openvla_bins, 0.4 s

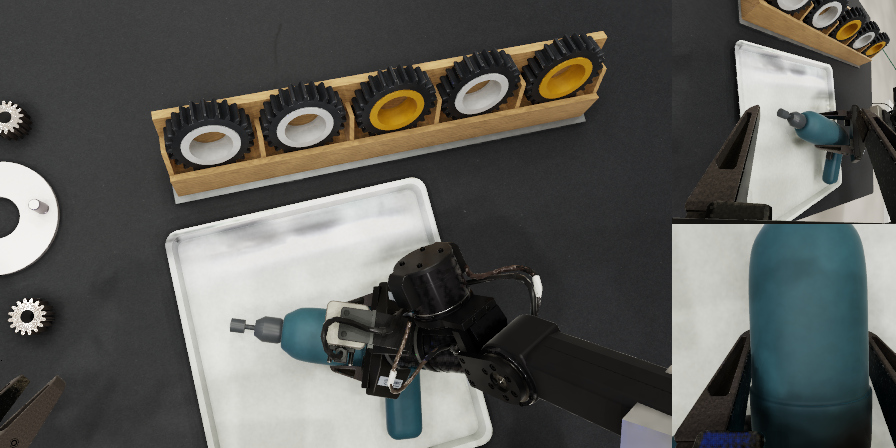R 8 135 677, -66 13 74, 14 -95 29, 66. L -257 138 477, 40 -69 60, 73 -17 -67, 61. Camera 738, 11 -16 -98

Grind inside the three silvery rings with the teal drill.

128 129 136 126 128 130 66 128 128 128 128 128 128 164
